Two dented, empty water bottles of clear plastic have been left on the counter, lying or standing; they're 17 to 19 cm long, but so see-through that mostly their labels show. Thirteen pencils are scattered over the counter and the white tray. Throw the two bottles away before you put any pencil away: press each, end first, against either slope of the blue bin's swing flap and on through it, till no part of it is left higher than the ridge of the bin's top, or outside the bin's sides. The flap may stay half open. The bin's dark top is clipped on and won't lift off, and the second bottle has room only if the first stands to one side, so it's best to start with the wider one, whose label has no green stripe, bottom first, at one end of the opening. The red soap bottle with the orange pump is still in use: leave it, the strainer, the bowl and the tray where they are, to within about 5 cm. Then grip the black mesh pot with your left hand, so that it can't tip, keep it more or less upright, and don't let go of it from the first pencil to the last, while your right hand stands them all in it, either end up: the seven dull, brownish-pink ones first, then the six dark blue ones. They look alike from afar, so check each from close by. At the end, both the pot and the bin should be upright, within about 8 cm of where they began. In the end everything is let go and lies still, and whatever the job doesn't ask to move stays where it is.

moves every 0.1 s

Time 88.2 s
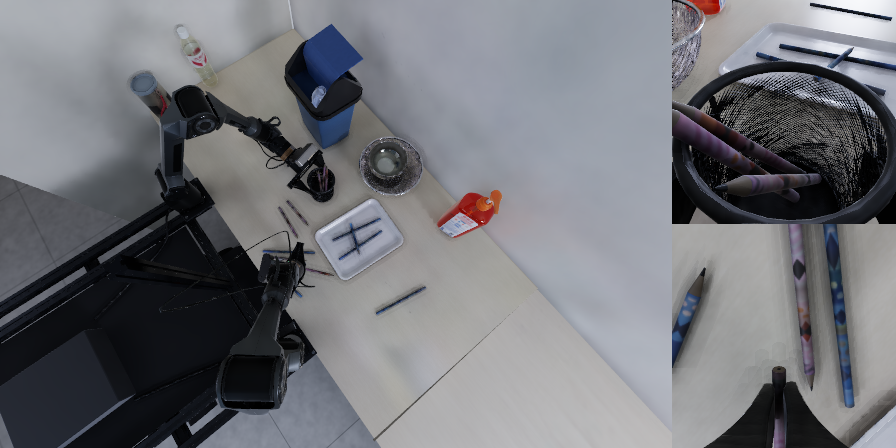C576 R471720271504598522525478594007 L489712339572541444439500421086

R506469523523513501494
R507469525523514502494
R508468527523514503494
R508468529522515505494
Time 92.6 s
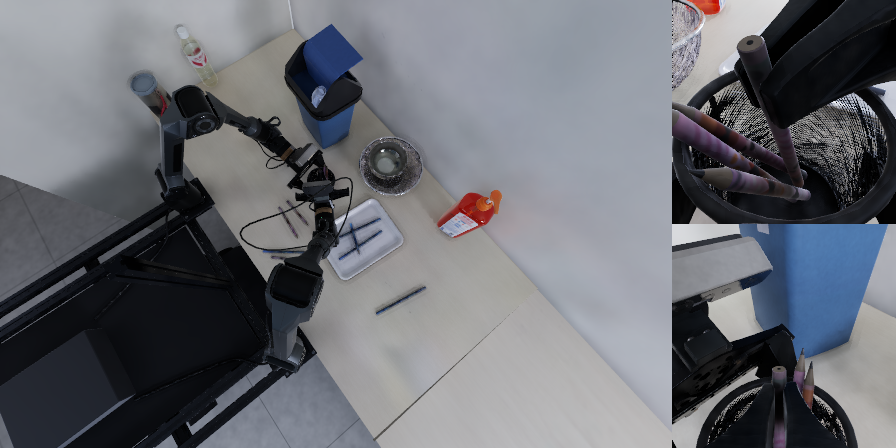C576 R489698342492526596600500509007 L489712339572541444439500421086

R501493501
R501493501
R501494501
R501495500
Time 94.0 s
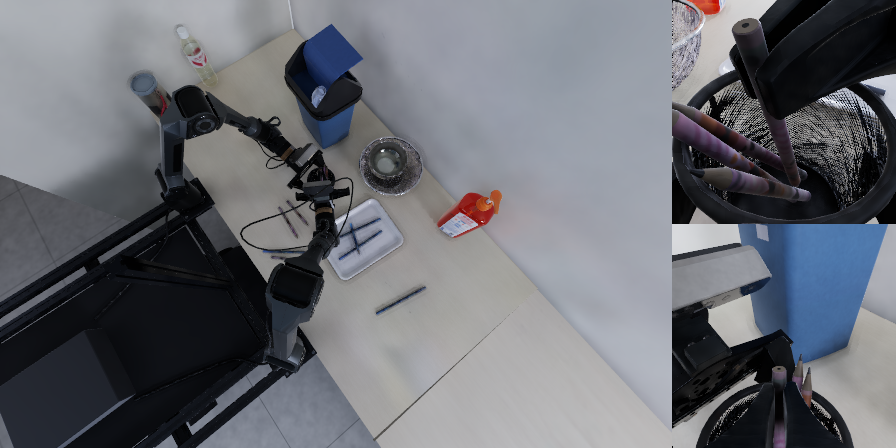C576 R489697342492524597600500509009 L489712339572541444439500421086

R500499500500499500520
R499499500500500500514
hold
hold
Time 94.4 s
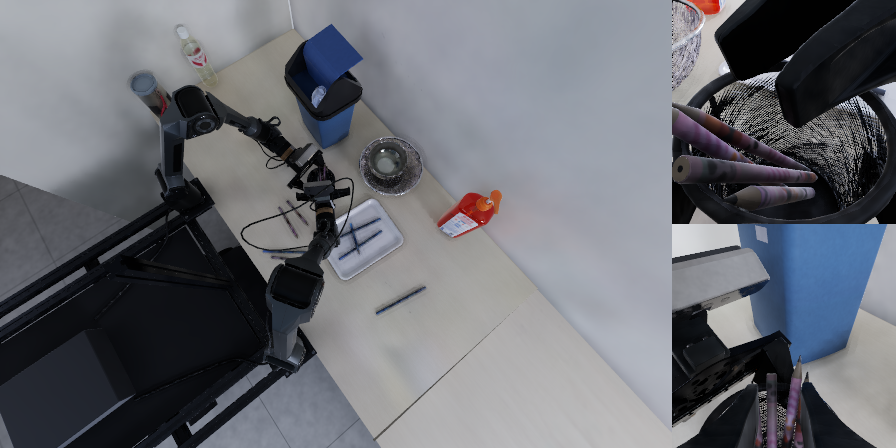C576 R489697342491524597600499509025 L489712339572541444439500421086

hold
R500499496498501499500
R500498492496502497500
R496498482490503493500
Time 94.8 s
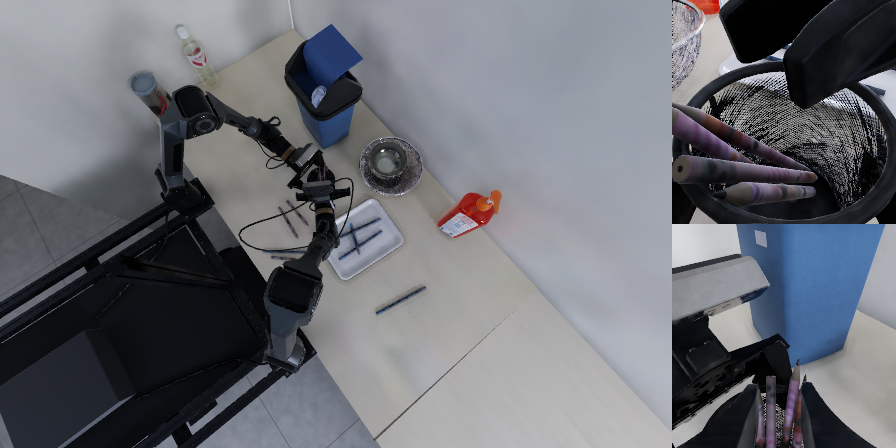C576 R490695341493526596600498508025 L489712339572541444439500421086

R492501474485504490500
R484506470480503488500
R479510468478502487500
R476516470477499487500
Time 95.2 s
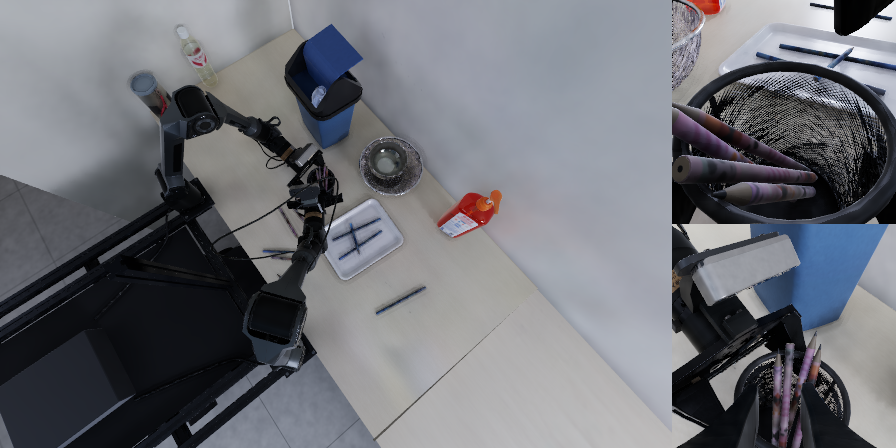C576 R484694332500544590599486507025 L489712339572541444439500421086

R474519472476498488500
R474522475475496489500
R474523477475496490500
R475521481476495490500
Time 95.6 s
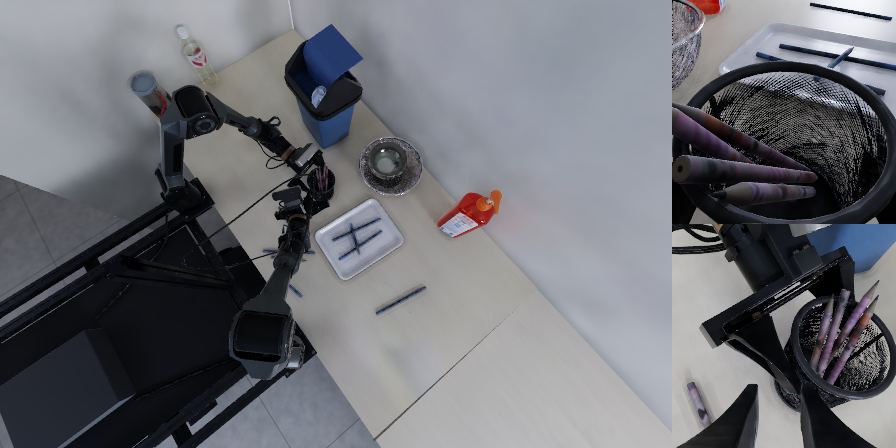C576 R475700324502566575596478517025 L489712339572541444439500421086

R475518484477494491500
R476517487477493492500
R476518487476493493500
R477521488475493495500
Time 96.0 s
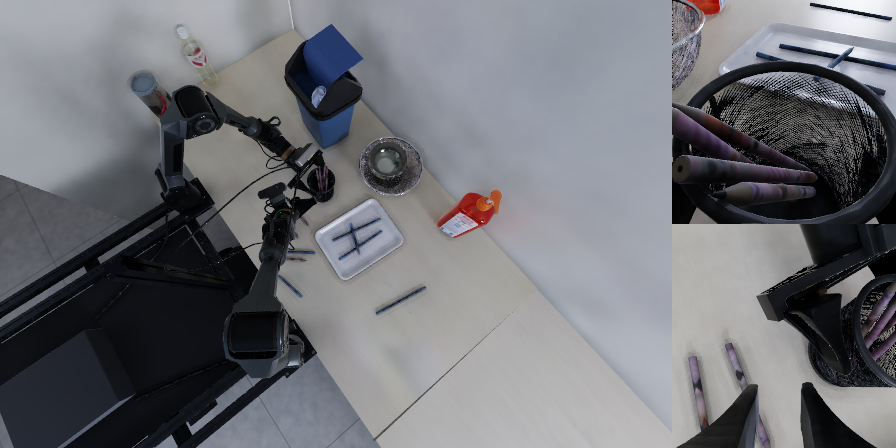C576 R468704320504581558592475529025 L489712339572541444439500421086

R479524487474493495500
R480525488474493496500
R481524488474493497500
R487519490481495498500
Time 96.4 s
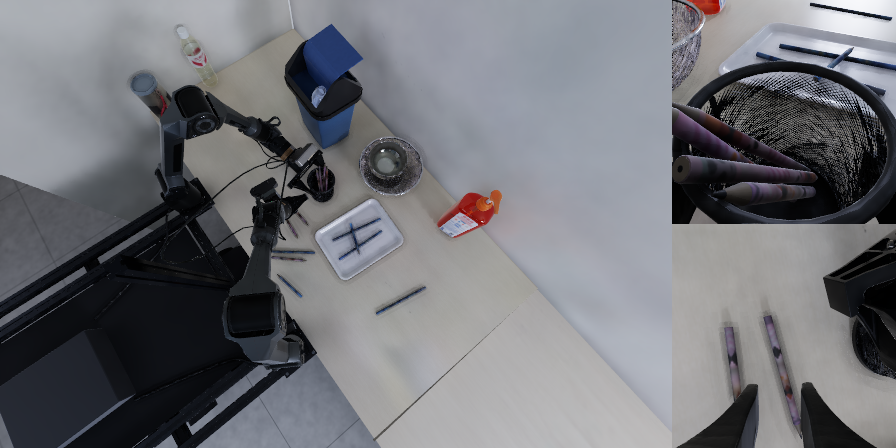C576 R462710317504593536589480541025 L489712339572541444439500421086

R489517491482495498500
R490516493483496499500
R490515493483496499500
R492512493487497500500
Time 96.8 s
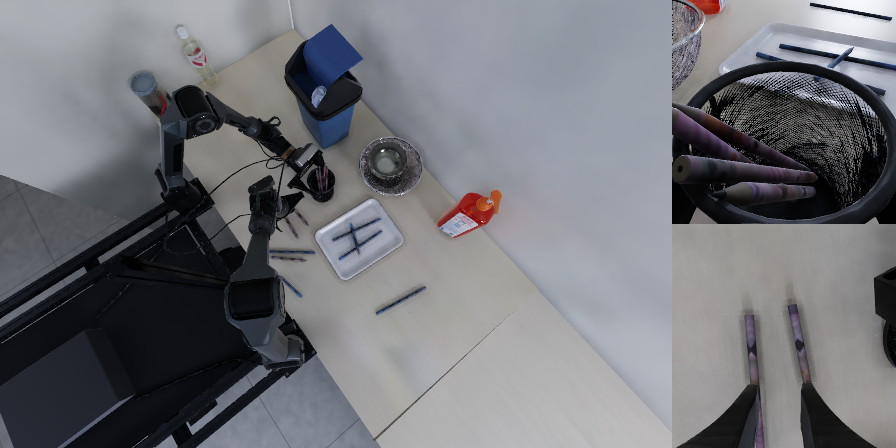C576 R459713316504598522587486547025 L489712339572541444439500421086

R493512493487497500500
R494512494486497501500
R494513494485497501500
R495512494487497501500
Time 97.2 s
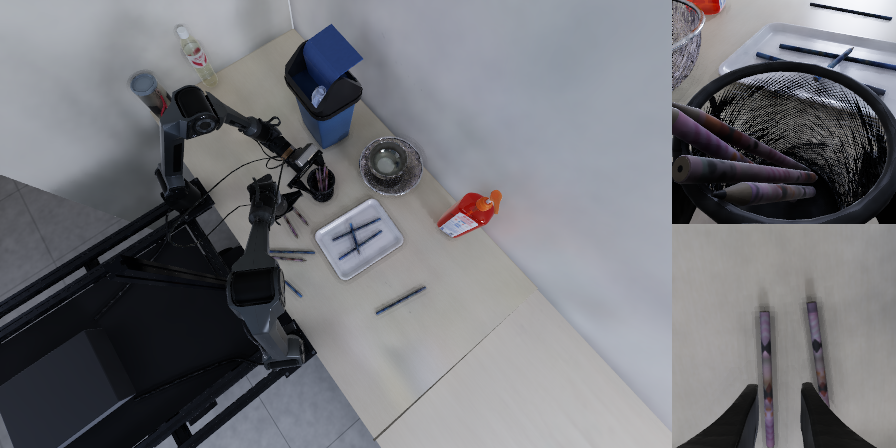C576 R458715316502599510586493551025 L489712339572541444439500421086

R497511494488498501500
R498510494489498501500
R499508495491498500500
R499507494493499500500
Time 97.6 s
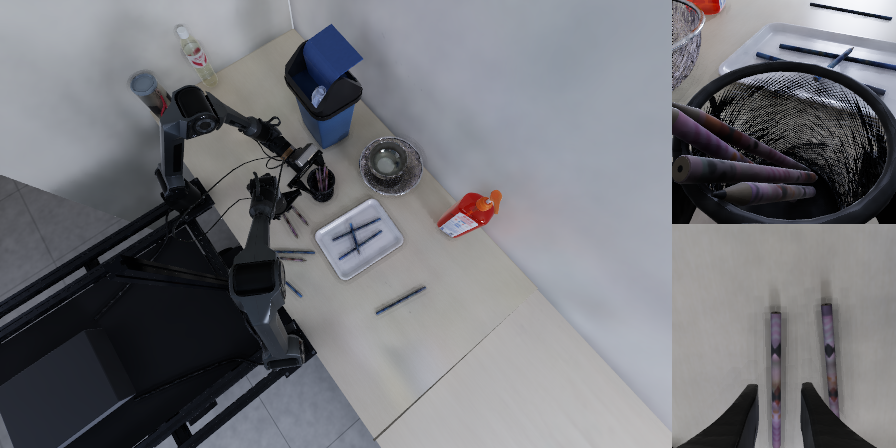C576 R456717316501600503585497553025 L489712339572541444439500421086

R500505495495499500500
R500505496496500500500
R500505497497500500500
R500505496497500500500
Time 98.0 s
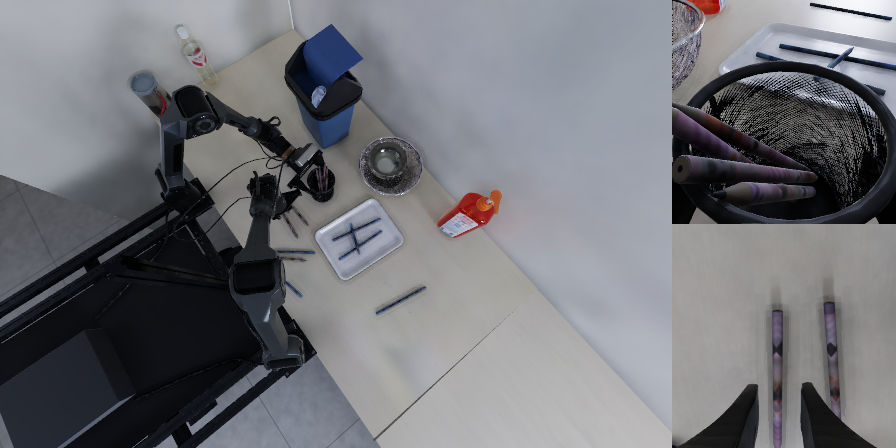C576 R456717315501600501585498553025 L489712339572541444439500421086

R500504496
R500502498
hold
hold
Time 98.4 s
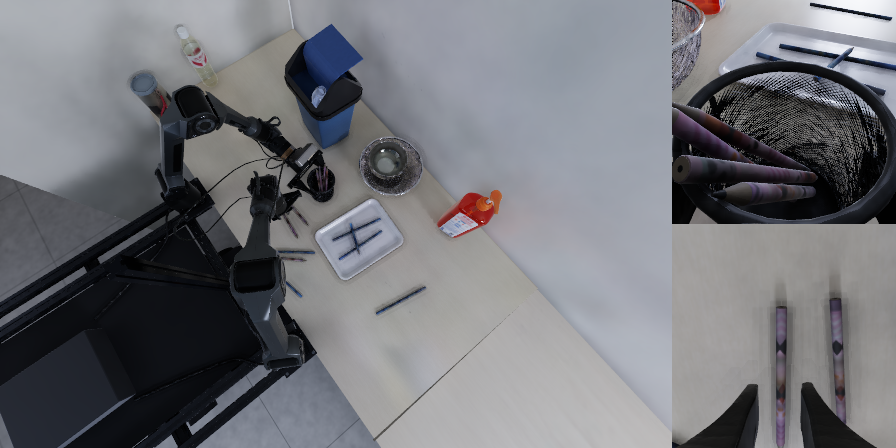C576 R456718314501600500585499553025 L489712339572541444439500421086

hold
hold
R501510500
R501520500
R500527500
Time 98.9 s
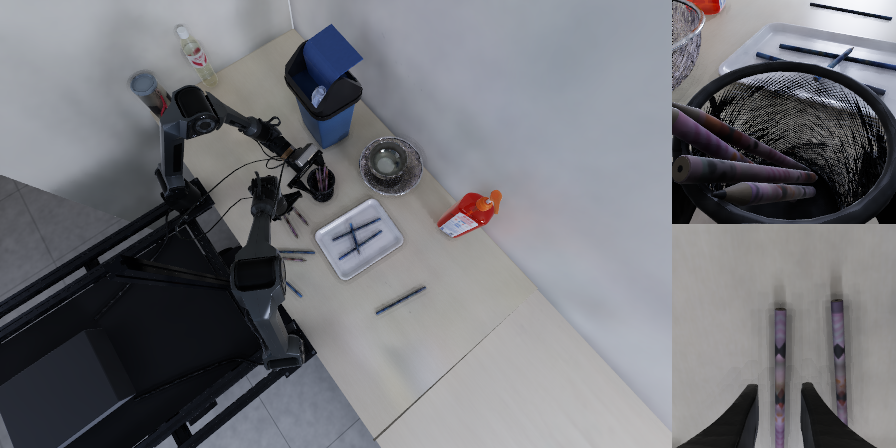C576 R457721315501600499585499553025 L489712339572541444439500421086

R500530499
R500524498500500500489
R500516499500500500489
R500508499500500500494
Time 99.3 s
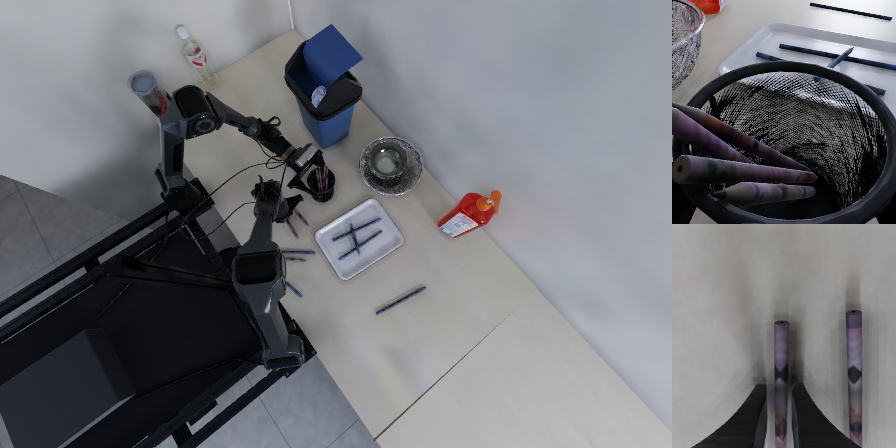C576 R456727314501600498585500553015 L489712339572541444439500421086

R500504499
R501503499
R501503499
R500503499
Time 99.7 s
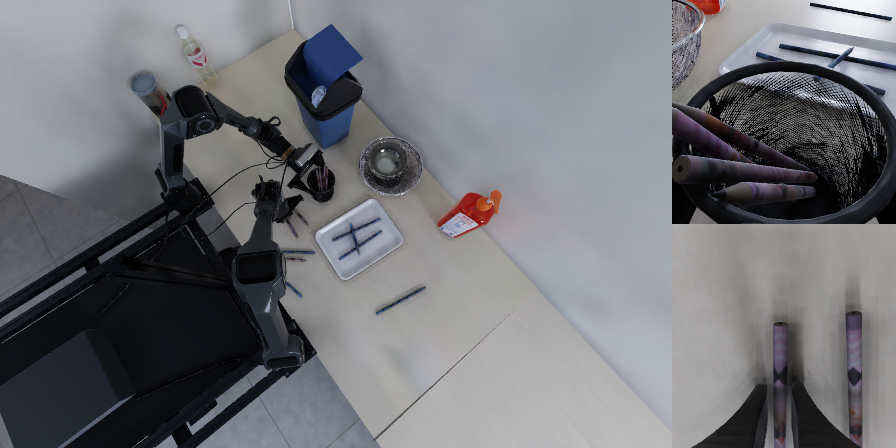C576 R457728314501600499585500553015 L489712339572541444439500421086

R500503499
R500502498500500500485
R500502499500500500485
R501502499500500500494
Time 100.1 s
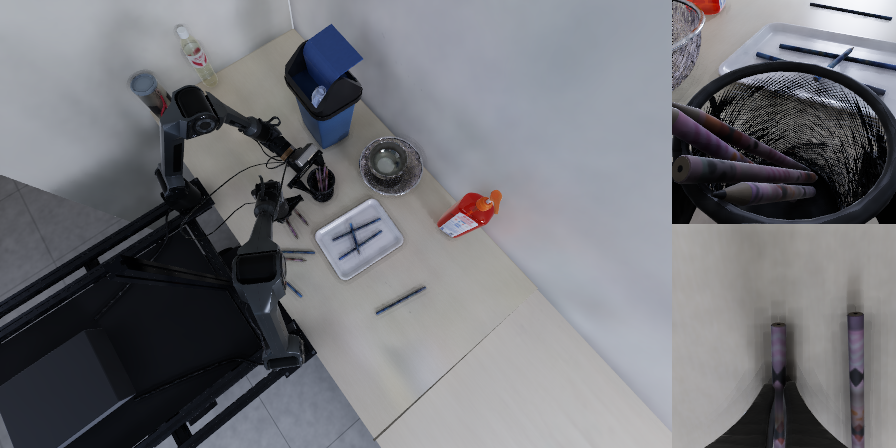C576 R456728314501600499585500553006 L489712339572541444439500421086

R501502499500500500494
R501502499500500500494
R501496500503501500494
R502489500506502500494
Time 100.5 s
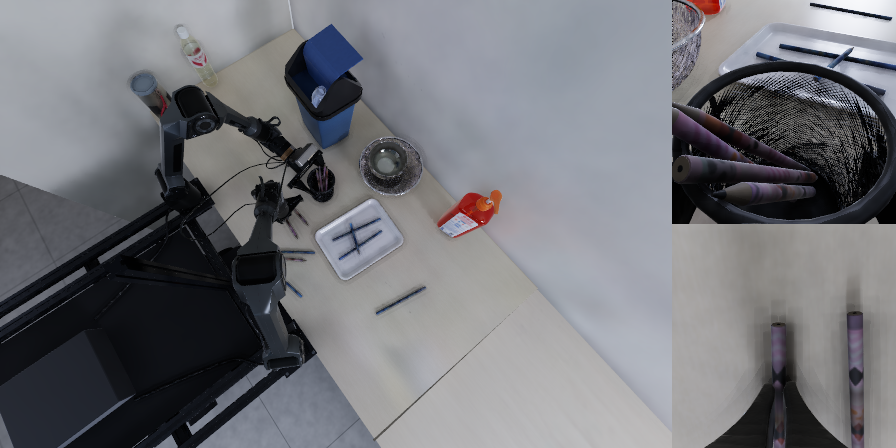C576 R456727314501600501585499553006 L489712339572541444439500421086

R505476503512505501494
R509465505517507502494
R512455511522510503494
R515449517525511504494
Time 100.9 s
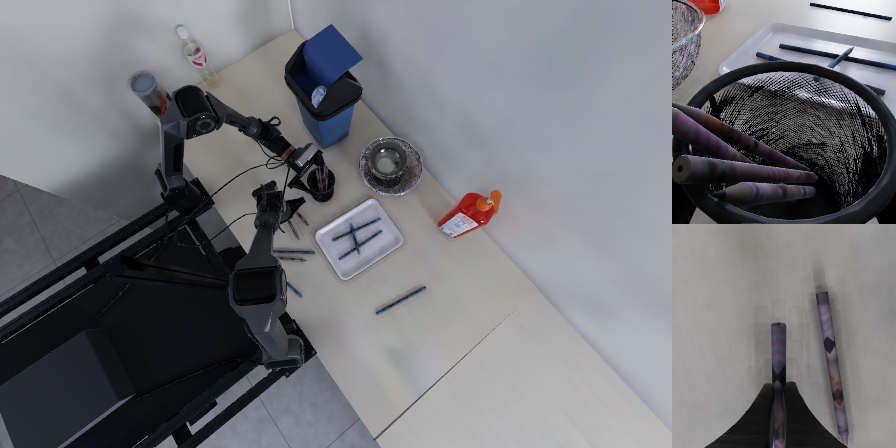C576 R459720314499599517589493546006 L489712339572541444439500421086

R517449519526512504494
R518450519525512504494
R519452519525512504494
R520452520525512504494
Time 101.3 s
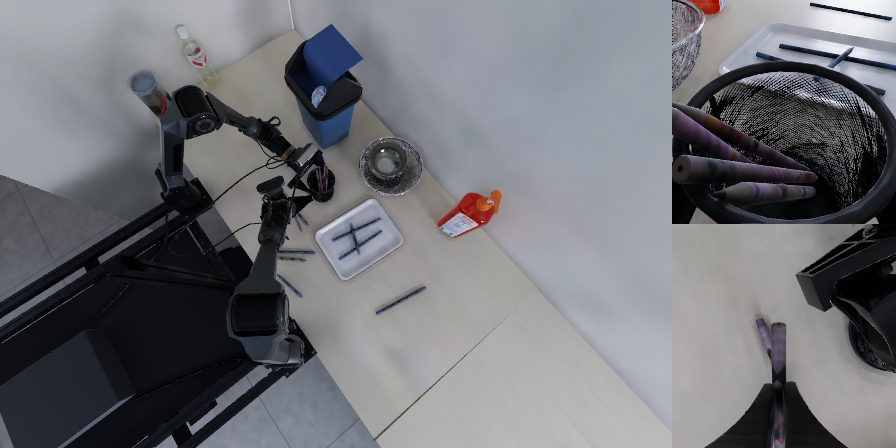C576 R465707319499591542594486532006 L489712339572541444439500421086

R521453520525512504494
R522453520525512504494
R523453521526512504494
R524453521526512505494
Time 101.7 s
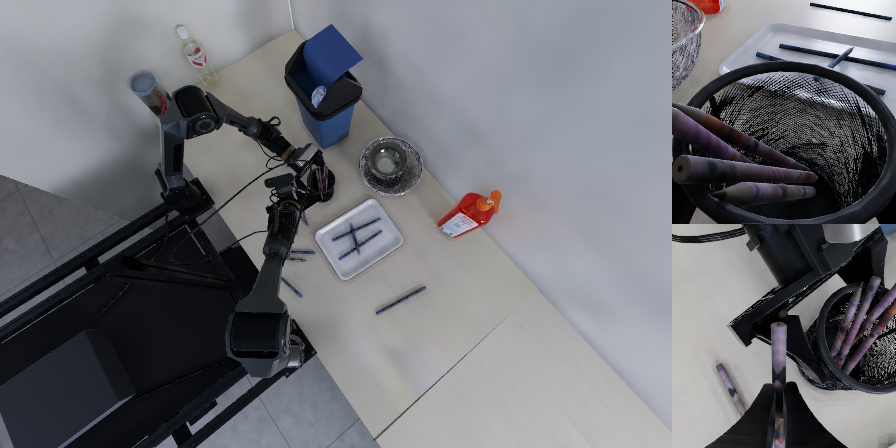C576 R473697325503578563598484515006 L489712339572541444439500421086

R524453522526511505494
R525453522526511505494
R525454523526511506494
R526455524527511506494
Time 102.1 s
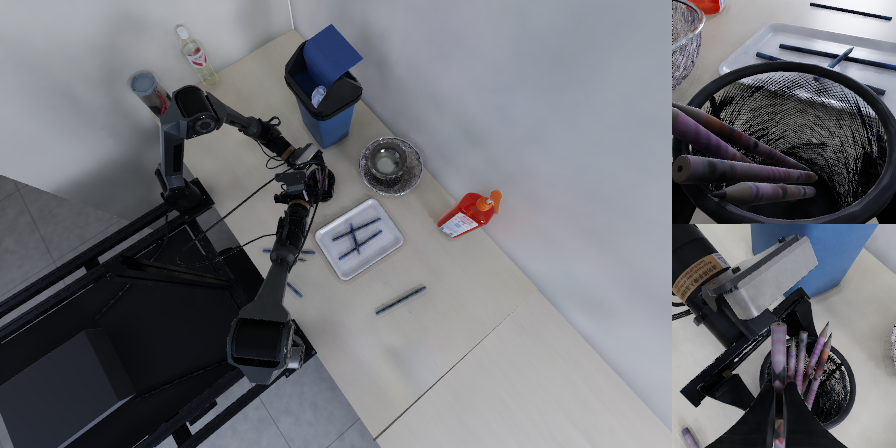C576 R481686331509559580599486499006 L489712339572541444439500421086

R526459526527510507494
R525463527527509508494
R519482525523506507494
R514499522518504506494
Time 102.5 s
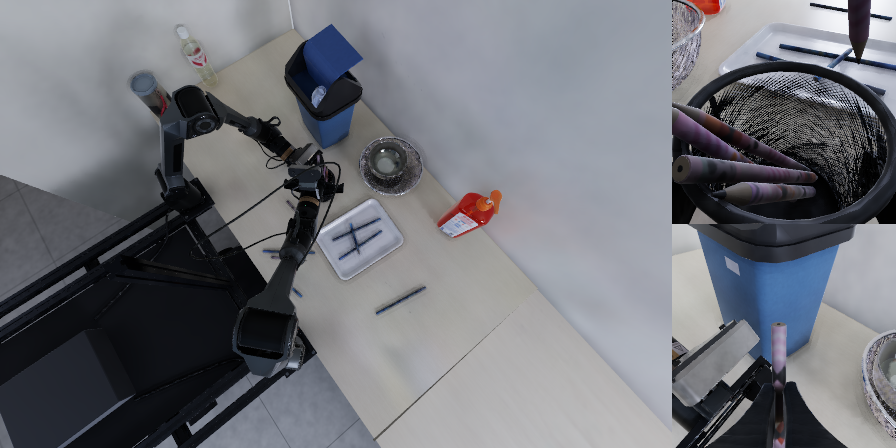C576 R489679339514537592599496486006 L489712339572541444439500421086

R507516514512502504494
R503526508507501502494
R500517504504500501494
R500515504
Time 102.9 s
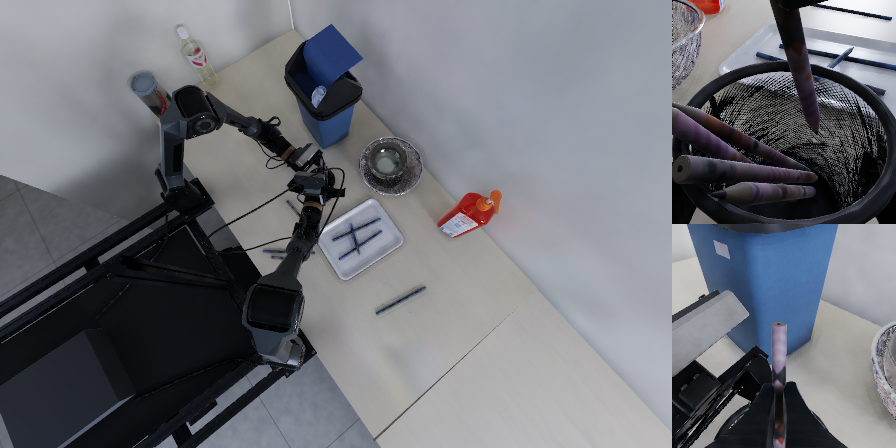C576 R490689341514533593599499485006 L489712339572541444439500421086

R501513504
R501513504
R501509504
R501506504
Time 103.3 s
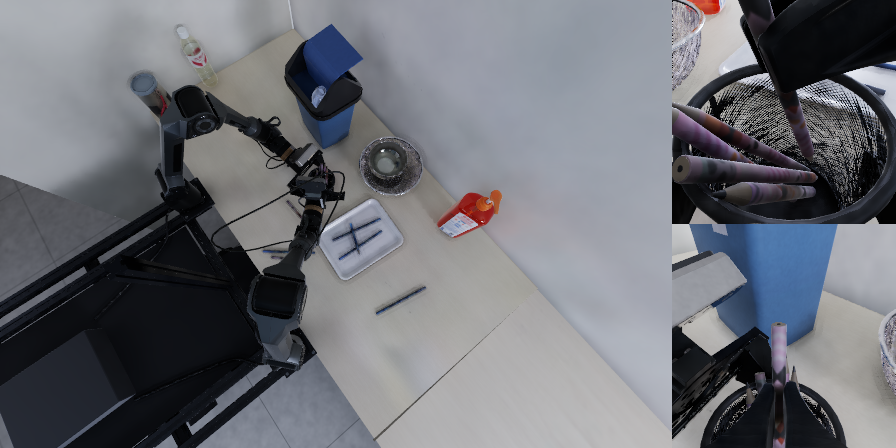C576 R490696341514532594599499486006 L489712339572541444439500421086

R501504504
R501503504
R501503504
R501501504
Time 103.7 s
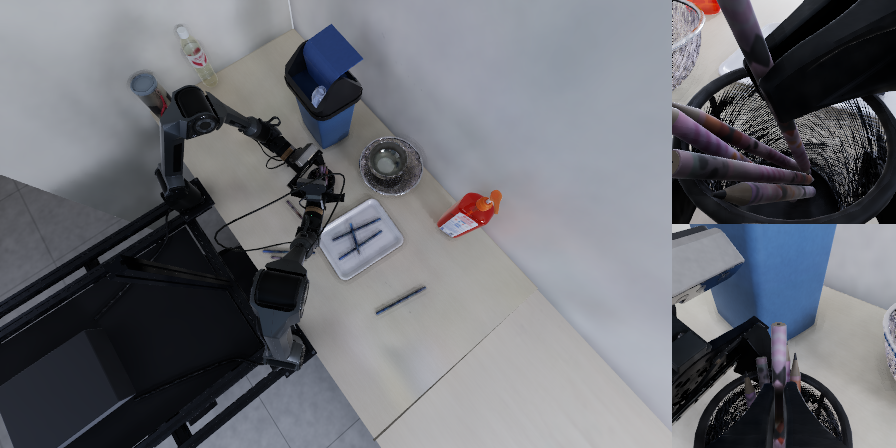C576 R490699341514532594599500486006 L489712339572541444439500421086

R501500503
R501500503
R501500504
R501498504
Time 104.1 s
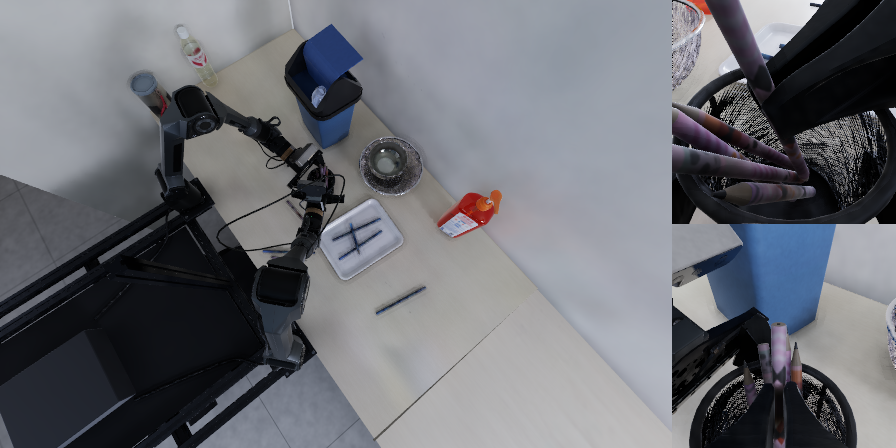C576 R490701341514532594599500486006 L489712339572541444439500421086

R501495504
R501495503
R501495503
R501495503
R501495503
R501495503
R501495503
R500496503
R500496503
R500497502
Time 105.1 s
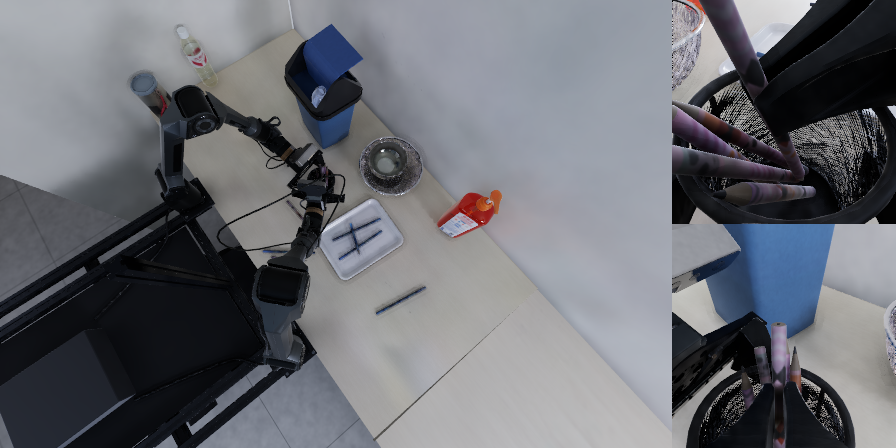C576 R490701342514530594599500485006 L489712339572541444439500421086

R500498501
hold
hold
R500500500500500500520
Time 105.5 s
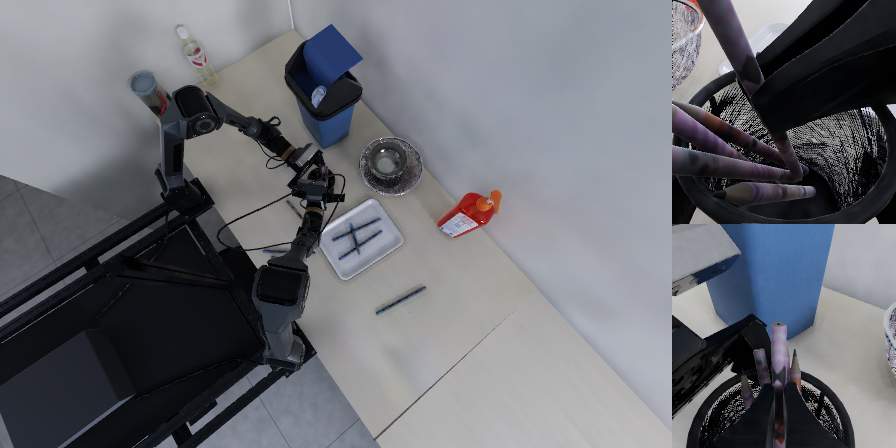C576 R490701342514530594599500485009 L489712339572541444439500421086

R500500500500500500520
R499498496499501503507
R498495491498502505495
R495491480496503511500
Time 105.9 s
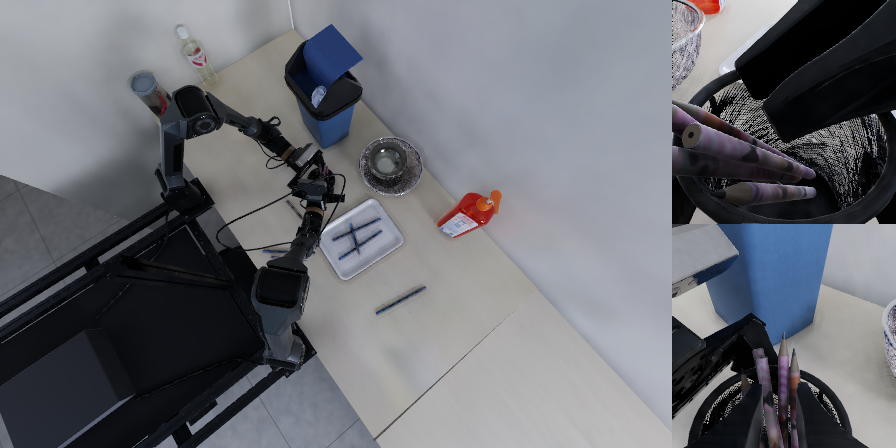C576 R490700341515532594599501484020 L489712339572541444439500421086

R493487471494505516500
R491488463493506520500
R489490459492507521500
R487493457491508522500
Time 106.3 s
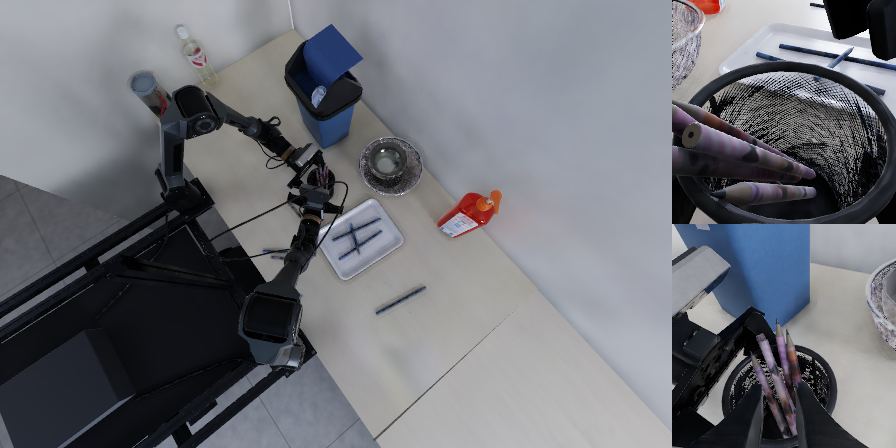C576 R488694330515541590595519476020 L489712339572541444439500421086

R485496457490508523500
R484500456490509523500
R484503456489509523500
R483508456489509521500
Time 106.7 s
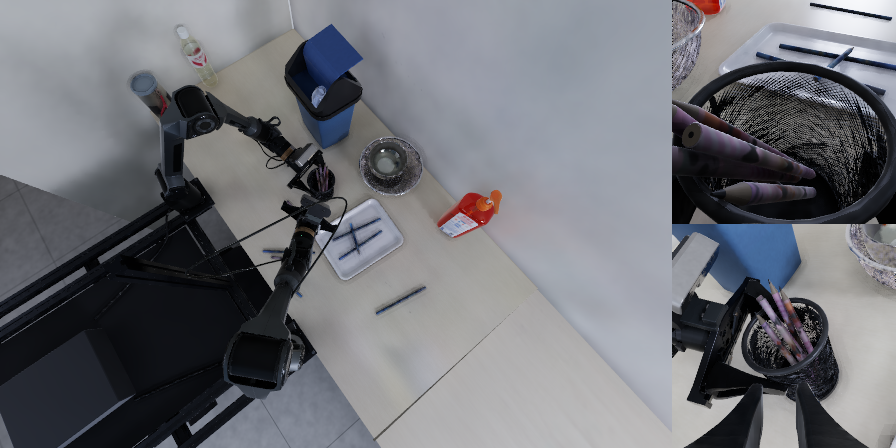C576 R484692317512553584585538463020 L489712339572541444439500421086

R484510457488510522500
R484513458487510520500
R486515459487512521500
R486518460486511518500
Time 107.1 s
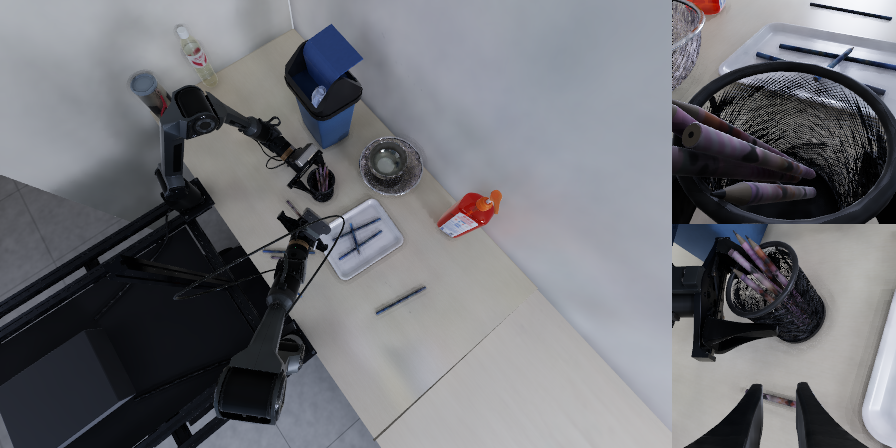C576 R480694304509565575569550448020 L489712339572541444439500421086

R486519462485512518500
R487520465484513517500
R487521466484513517500
R489522468484514515500
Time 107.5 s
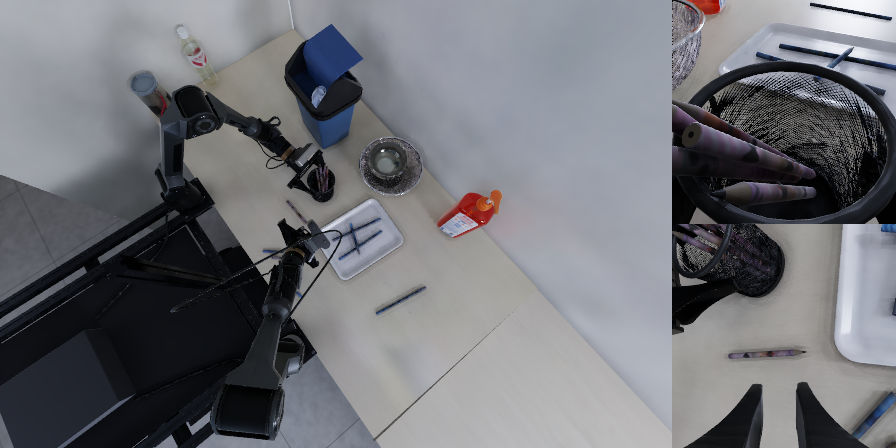C576 R476699294506578563551552431020 L489712339572541444439500421086

R489522470483513513500
R490522472482514513500
R491522473481514511500
R492520478481514510500
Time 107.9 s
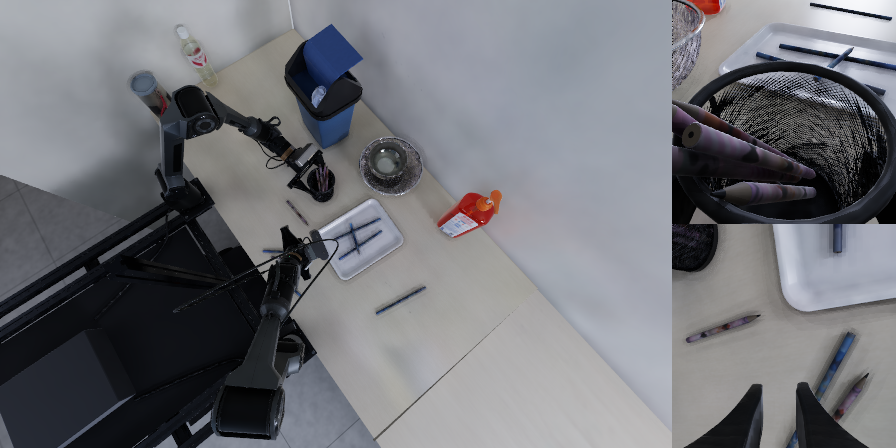C576 R473705286503588547532543416020 L489712339572541444439500421086

R492521480481515509500
R493521481480515508500
R494521483480515507500
R495516487485510504500
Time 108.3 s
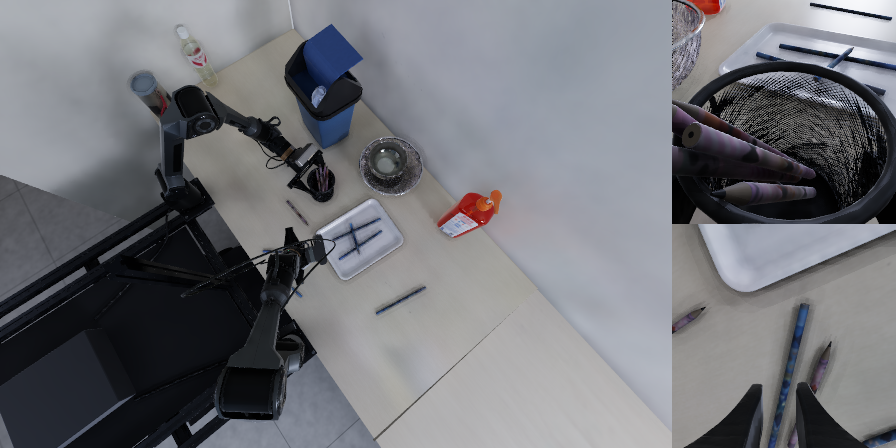C576 R472711281502596528515528405020 L489712339572541444439500421086

R496514489487510503500
R496513490487510503500
R497513490487510503500
R497510491490507502500
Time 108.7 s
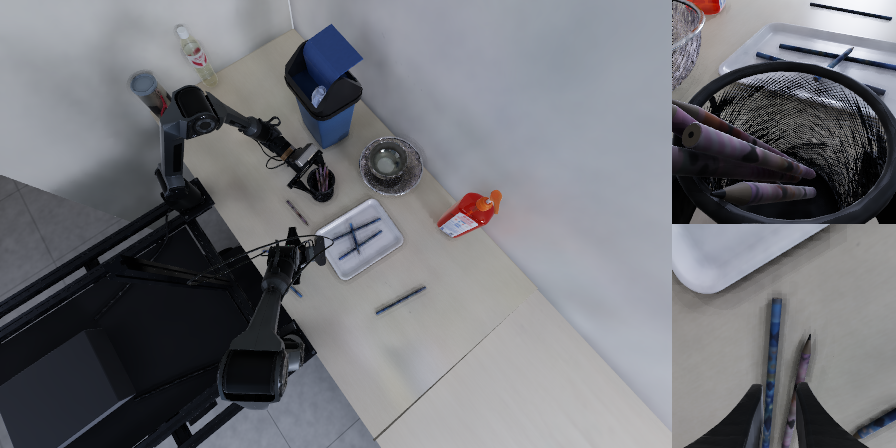C576 R471714279501599517504517402020 L489712339572541444439500421086

R497509492490507502500
R497510492488509502500
R497511492487510501500
R497510491488509501500
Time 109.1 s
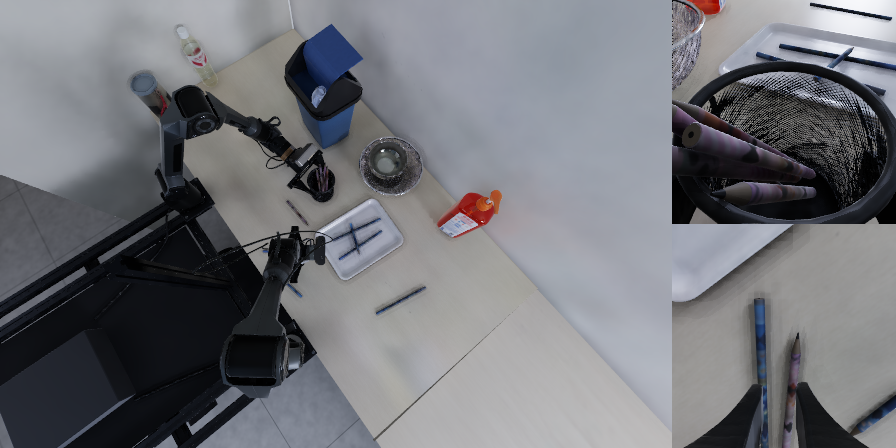C576 R470716279500600507496507400020 L489712339572541444439500421086

R498508492490508501500
R498506493493505501500
R498504494495503500500
R499504494496502500500
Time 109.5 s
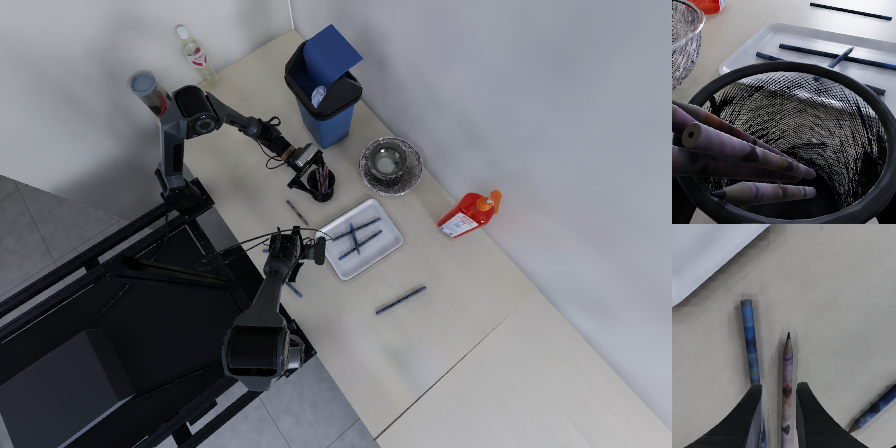C576 R470717278500600503491503400020 L489712339572541444439500421086

R499503495497501500500
R499503495497501500500
R499503496
R499502497
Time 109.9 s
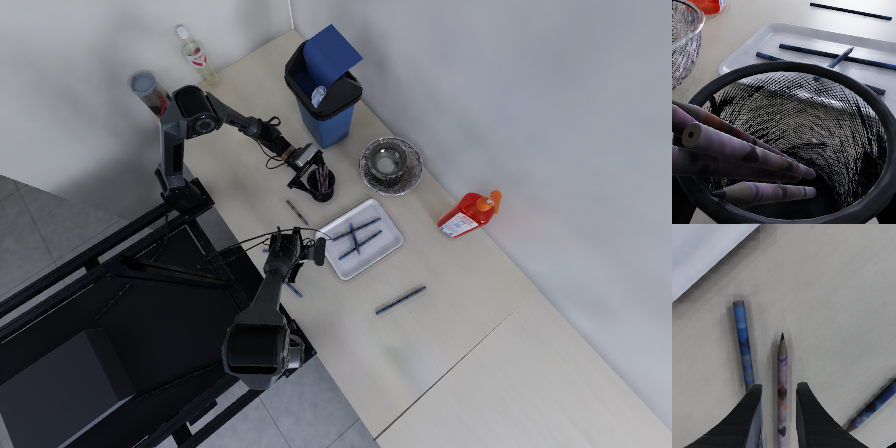C576 R470718277500600500490500401020 L489712339572541444439500421086

R499501498
hold
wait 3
R500510500
R500520500
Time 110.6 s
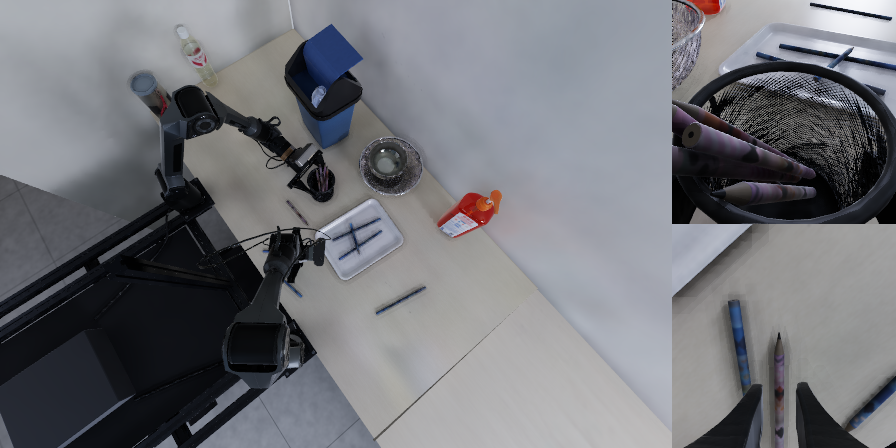C576 R470719277500600499490499401020 L489712339572541444439500421086

R500527501
R500529501
R500521501501499500494
R500514501501499500494
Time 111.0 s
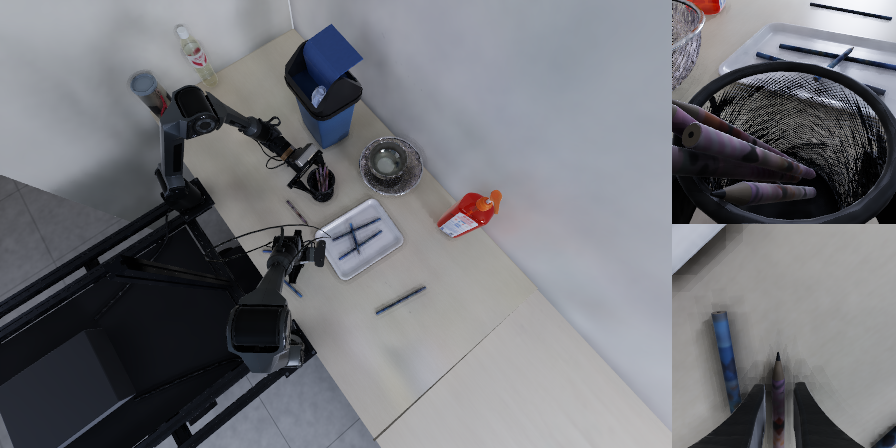C576 R470727277500600499490499401016 L489712339572541444439500421086

R500507501
R500504500
R500502499
R500502499
R500502499
R501502499
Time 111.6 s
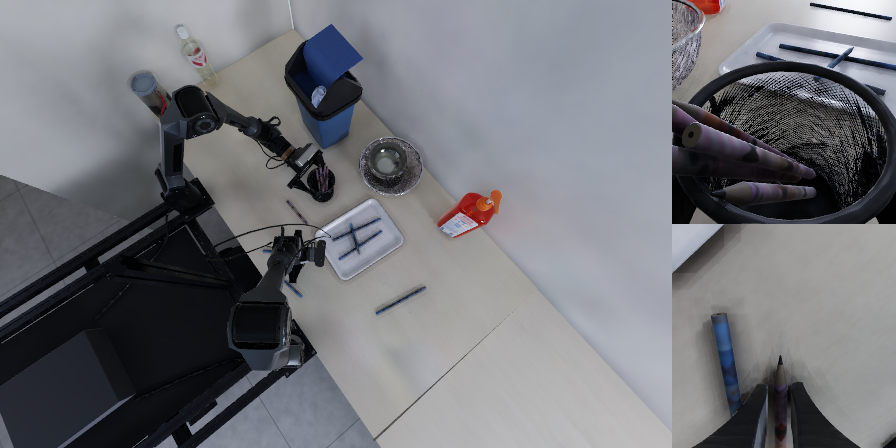C576 R470728277500600499490499401014 L489712339572541444439500421086

R500502499501499500486
R500502499501500500486
R500502496499500500494
R500502496499500500494
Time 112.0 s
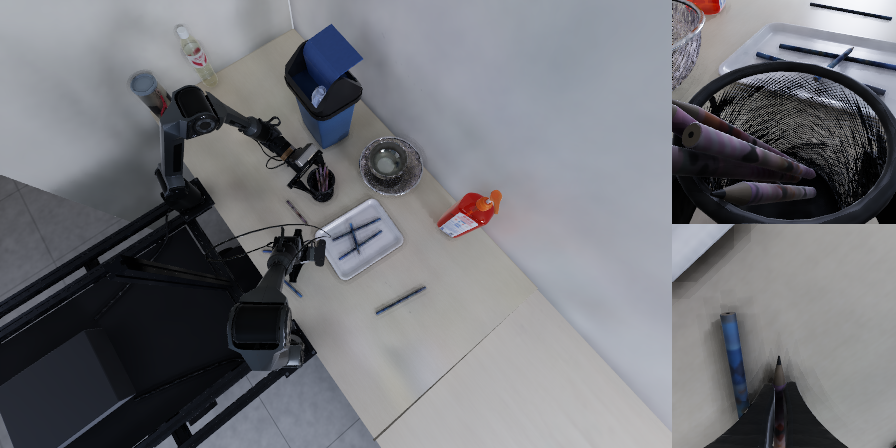C576 R470728278500600501490501401007 L489712339572541444439500421086

R500502496499500500494
R501497497501497500494
R501493497504495500494
R502484501510490499494
R503475507516487498494
